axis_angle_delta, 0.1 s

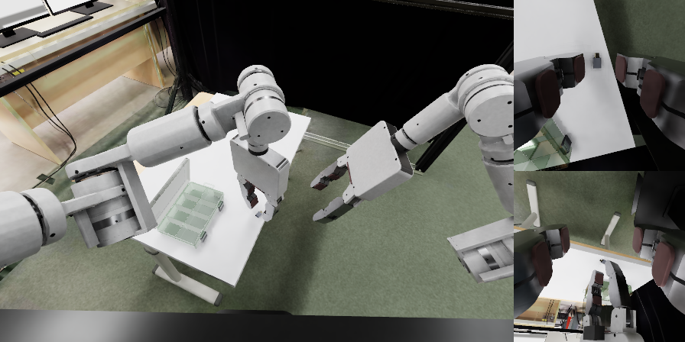R 461 -188 94, 5 42 -90, -100 9 -1, 101. L 462 -15 37, 3 -3 -100, -67 -74 1, 55. Base. Head 0 50. Camera 60 -1 717, 64 0 -77, 2 -100 1

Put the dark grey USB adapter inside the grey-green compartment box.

right position: 0.0 -0.1 0.0; rotation: -0.95 -0.12 -0.28 0.1
left position: -0.3 -0.1 -0.4; rotation: -0.11 0.63 -0.76 0.4; gripper: 5.5
base: 0.0 0.0 0.0
head: -0.1 -0.1
